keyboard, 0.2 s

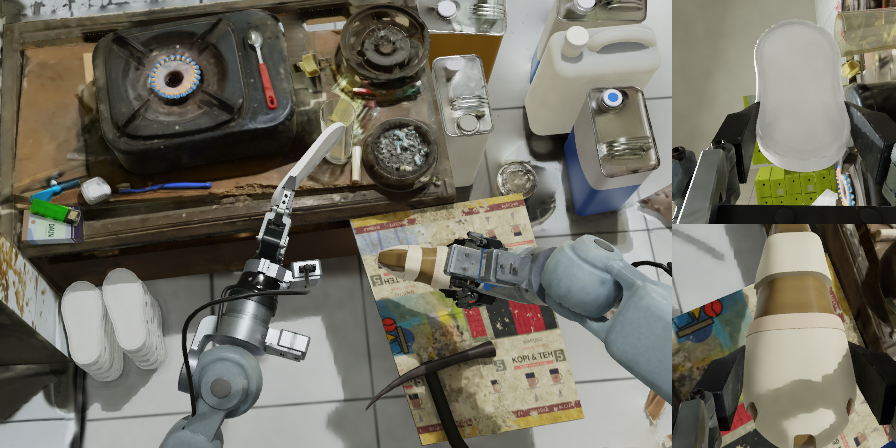R 168 1240 411, -44 84 33, 17 -28 95, 64. L -65 1141 501, 27 5 96, -11 99 -2, 54. Camera 1405, 0 93 36, 100 0 0

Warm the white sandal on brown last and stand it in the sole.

R> d10 r8 w3 q8 l1 x41 L> d19 f13 s10 k4 e1 l8 x41
